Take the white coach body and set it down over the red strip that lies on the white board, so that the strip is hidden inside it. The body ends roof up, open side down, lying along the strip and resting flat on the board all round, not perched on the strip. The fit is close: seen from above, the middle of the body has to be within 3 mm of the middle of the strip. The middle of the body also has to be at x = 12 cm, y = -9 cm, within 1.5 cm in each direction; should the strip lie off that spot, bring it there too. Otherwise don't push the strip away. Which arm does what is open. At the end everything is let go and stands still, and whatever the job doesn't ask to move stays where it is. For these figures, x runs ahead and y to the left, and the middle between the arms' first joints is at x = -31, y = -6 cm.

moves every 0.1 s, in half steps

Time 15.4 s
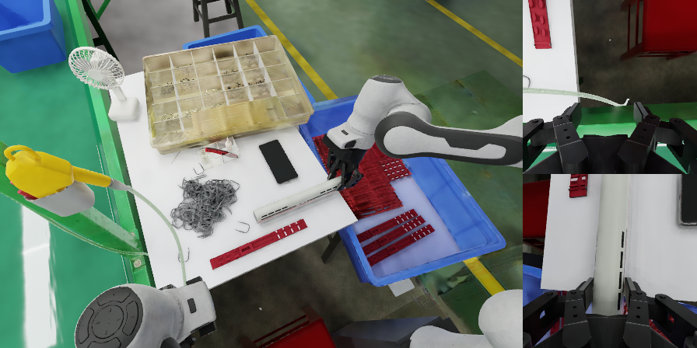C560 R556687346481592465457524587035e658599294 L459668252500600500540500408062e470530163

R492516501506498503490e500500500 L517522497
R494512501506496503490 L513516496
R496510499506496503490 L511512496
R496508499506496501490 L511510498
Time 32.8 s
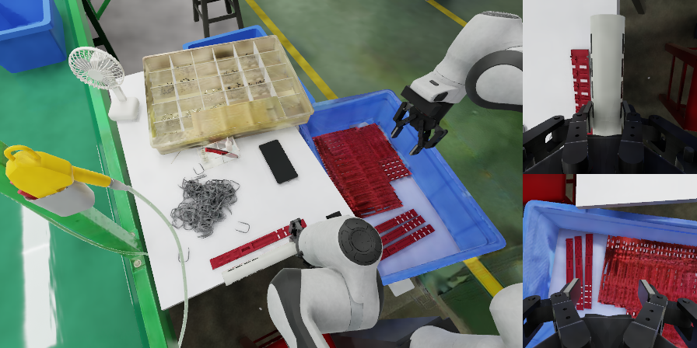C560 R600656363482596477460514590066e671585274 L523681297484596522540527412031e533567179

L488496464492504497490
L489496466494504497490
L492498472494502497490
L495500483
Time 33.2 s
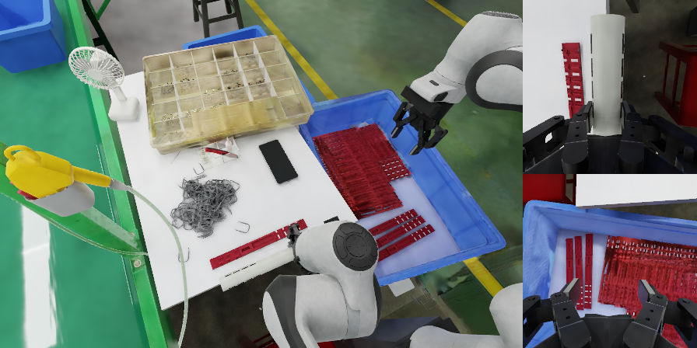C560 R600656363482596477460514590066e671585274 L522681293486597520539524411031e531565178

L497500493
hold
L499500506
L499500508
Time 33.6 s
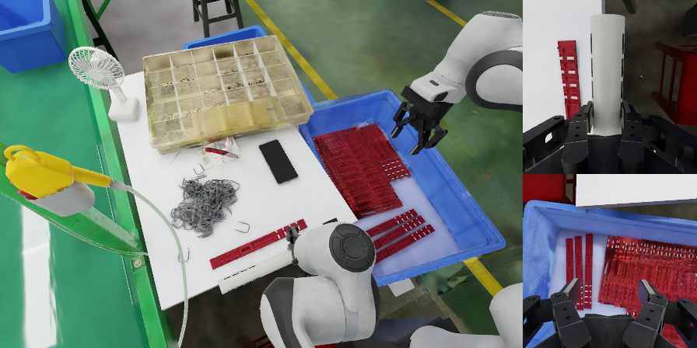C560 R600656363482596477460514590066e671585274 L521681292487597519539523411031e530563178

L499500508
L499500506
L499502506
L499502506
L499502506
L499502506
L487510530
L476518549
L476520551
L475526553
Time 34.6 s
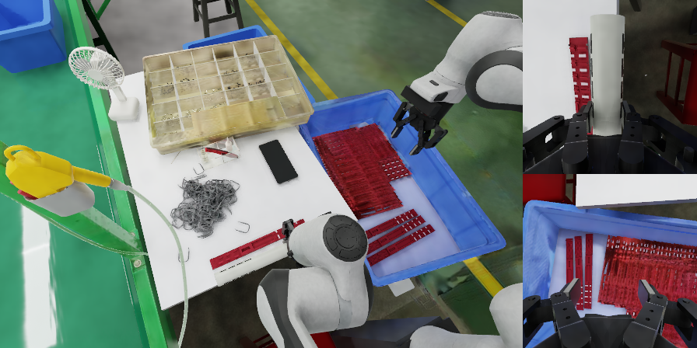C560 R600656363482596477460514590066e671585274 L518682297485597520539524411031e531565182

L480526547500498500490
L487524542
L492522537
L498520528
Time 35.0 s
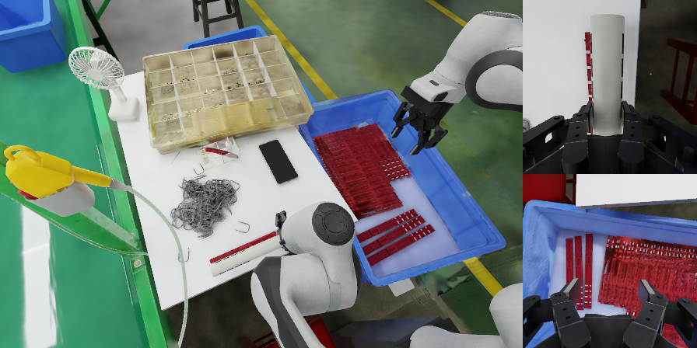C560 R600656363482596477460514590066e671585274 L514684303484597520540525412031e531568188

L500520522
L501522518
L501522516
L501522516
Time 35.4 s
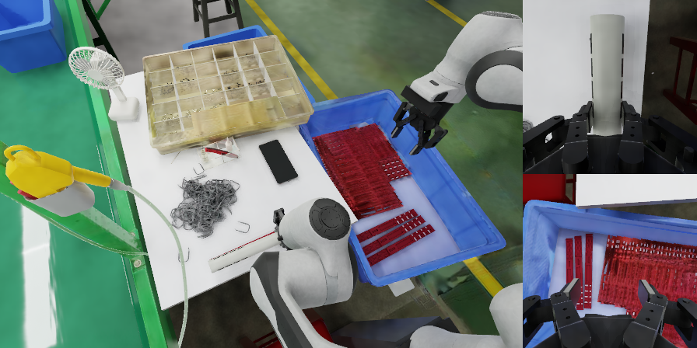C560 R600656363482596477460514590066e671585274 L513685305483597519540525412031e531569190

L504522513
L504524511
L507522509
L507518507
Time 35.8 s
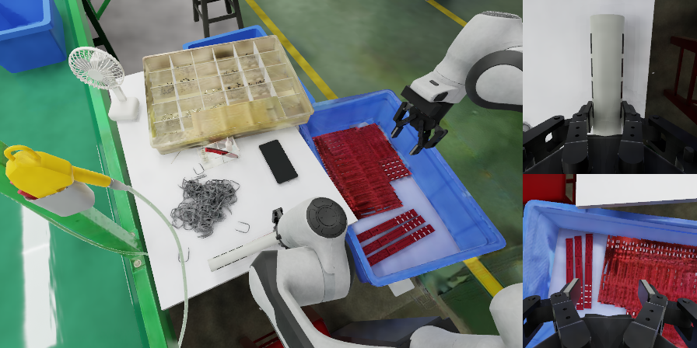C560 R600656363482596477460514590066e671585274 L512687306483597519540524411031e532570192

L509512506
L509510506
L509508506
L509508506
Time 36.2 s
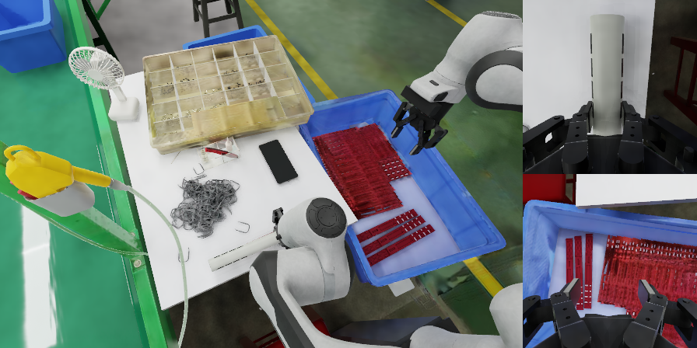C560 R600656363482596477460514590066e671585274 L513688306484597519540524412031e532571192

L508508503
L504506503
L502504502
hold
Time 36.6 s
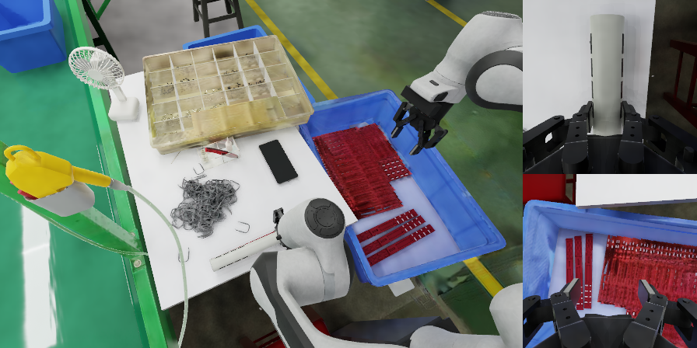C560 R600656363482596477460514590066e671585274 L513689306485597520540524412031e532572193

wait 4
L494500501
L487500504
L481500505
L477500506
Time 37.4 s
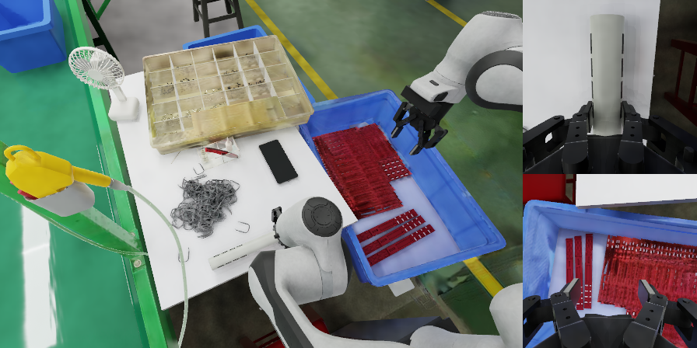C560 R600656363482596477460514590066e671585274 L512689307485597520540524412031e532572194

L481502503502500498490
L486504502
L490504496501500494490
L493506495499500494490
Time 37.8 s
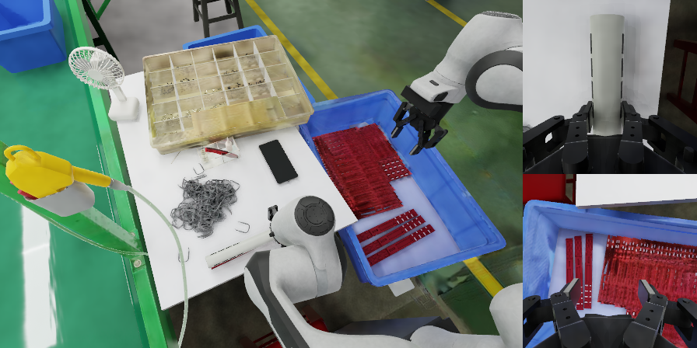C560 R600656363482596477460514590066e671585274 L510689309486597521540525412031e531572195

L493504493499500492490
L493504493499500492490
L497502493493500491490
L497502491488500488490
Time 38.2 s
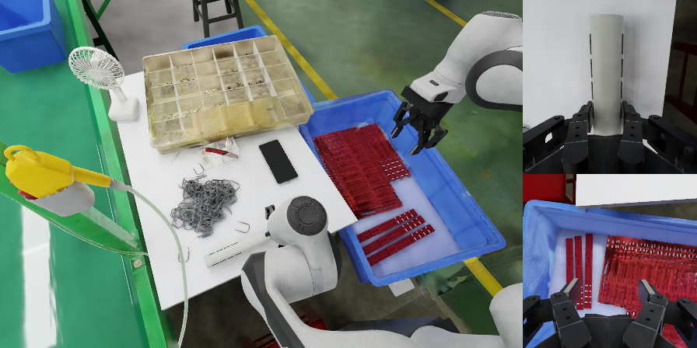C560 R600656363482596477460514590066e671585274 L508690309488597521541524412031e530572197

L499500492482500487490
L503500494478500484490
L503500494476500486490
L505500495474500486490
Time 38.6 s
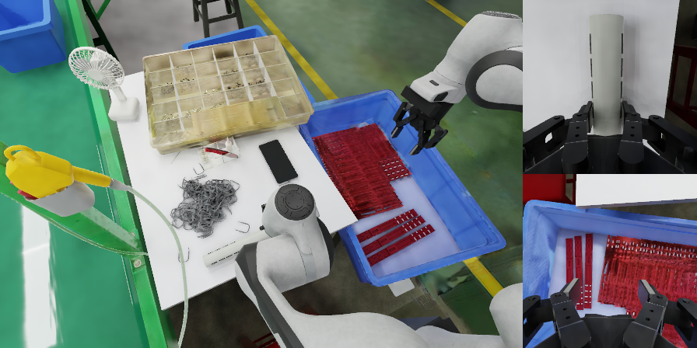C560 R600656363482596477460514590066e671585274 L508691310493599514542516411031e528571201

L505500493472502485490
L508502491472502485490
L512500488478502488490
L517500482485502492490
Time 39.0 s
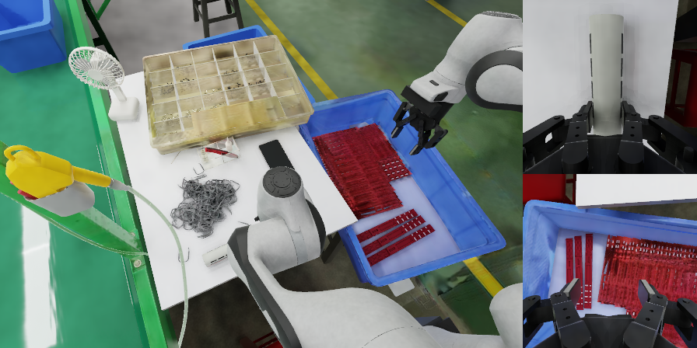C560 R600656363482596477460514590066e671585274 L507691311499600505543505410031e525570206

L522500477488502496490
L525498472490502496490
L523500471492502497490
L519502473492500499490
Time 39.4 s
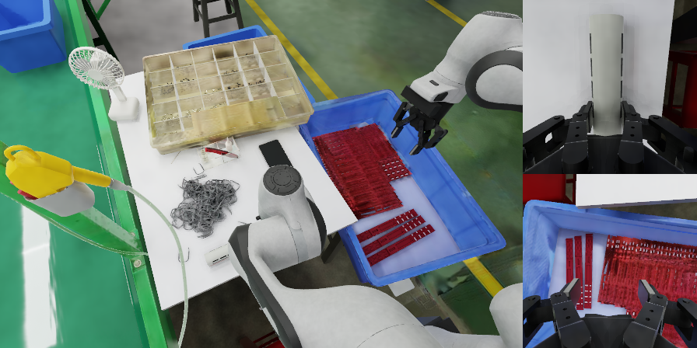C560 R600656363482596477460514590066e671585274 L509691311500600504542504410031e524570207

L514502474492500499490
L512502474492500499490
L512502474492500499490
L512502474492500499490
L512502474492500499490
L510500475492500499490
L508500477494498499490
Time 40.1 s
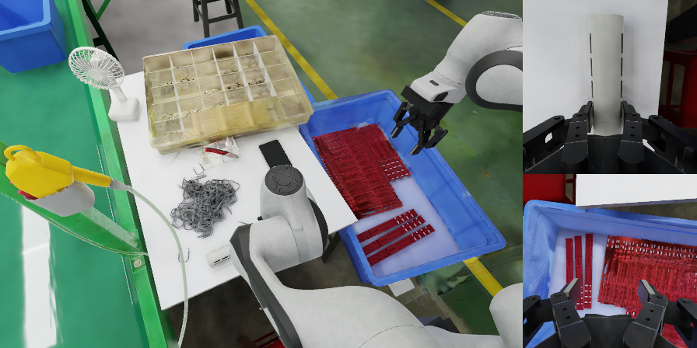C560 R600656363482596477460514590066e671585274 L510691310501600503542502409031e524570207

L503500480
L498500486
L496500489
L495500493
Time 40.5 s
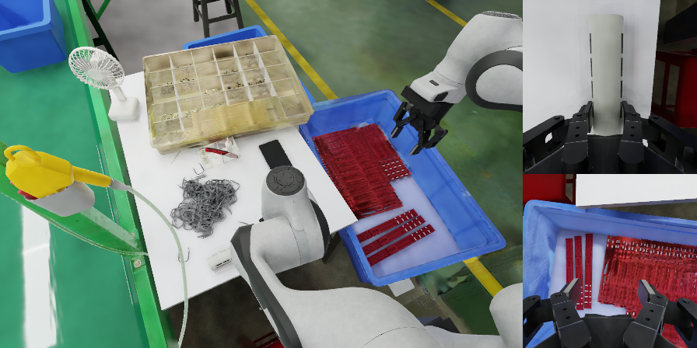C560 R600656363482596477460514590066e671585274 L511691308501600501543500410031e524569206

L495500495
L494500499
L494500501
L495500503
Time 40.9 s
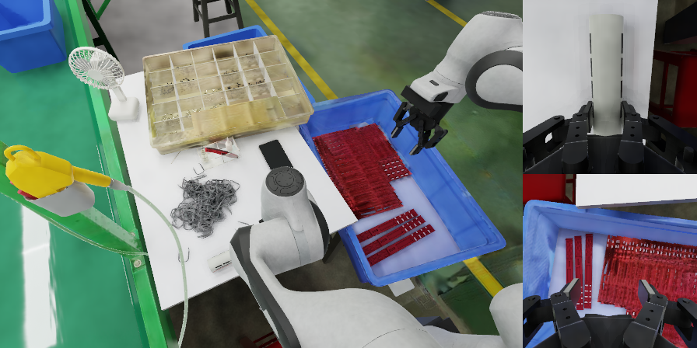C560 R600656363482596477460514590066e671585274 L511691307501600500543500410031e524568206

L495500503
L495500503
L495500503
L495500503
L495500503
L495500503
L495498503500500502537
L495498503500500502537
L495496503500500502537
